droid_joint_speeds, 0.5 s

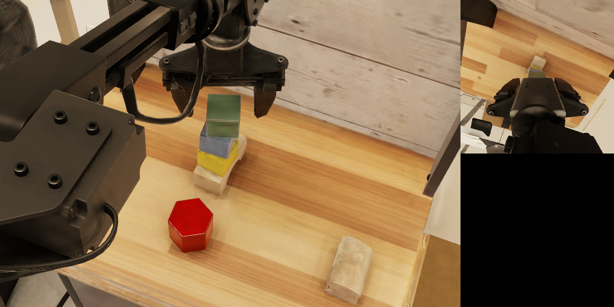R joints 0 10 19 3 59 -23, 317 7 127, 2 1 -100, 36 -93 0, 55. Camera -3 -122 640, 46 18 -87, 36 -93 0

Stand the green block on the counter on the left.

[0.00, 0.06, 0.02, 0.00, -0.08, 0.01, 0.00]
